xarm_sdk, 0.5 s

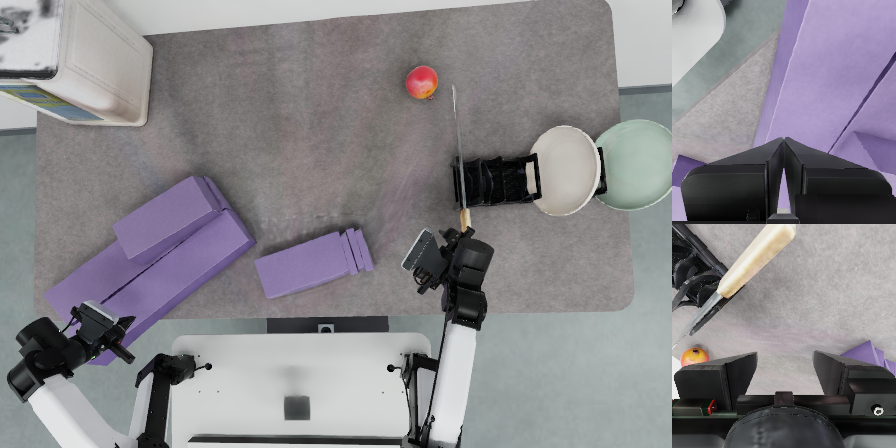R 293 -336 133, 46 16 -87, -74 61 -28, 59. L 144 349 155, 28 -22 -93, 63 77 1, 0. Camera 282 -216 1059, 7 10 -99, -3 -99 -10
right.set_servo_cartesian([292.6, -335.9, 133.3, -162.0, 23.5, -121.8])
right.set_gripper_position(545)
left.set_servo_cartesian([144.2, 349.3, 155.3, 179.2, 20.8, 140.3])
left.set_gripper_position(0)

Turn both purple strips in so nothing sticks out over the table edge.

right.set_servo_cartesian([296.1, -368.7, 128.7, -159.5, 26.7, -144.3])
right.set_gripper_position(548)
left.set_servo_cartesian([108.8, 369.3, 146.7, 179.8, 21.9, 163.6])
